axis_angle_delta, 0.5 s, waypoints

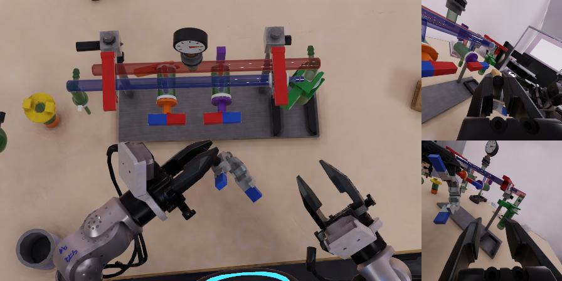R 247 -124 164, 85 51 8, 43 -78 46, 35. L 281 20 201, 58 -81 7, -73 -47 50, 14. Camera 82 29 927, 28 -2 -96, -6 -100 0

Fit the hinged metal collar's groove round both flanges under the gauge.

right position: -3.8 7.0 -5.4; rotation: 0.45 -0.80 0.39 9.6; gripper: 3.6
left position: 0.2 -0.9 -2.1; rotation: -0.69 0.16 -0.71 2.2; gripper: 0.0
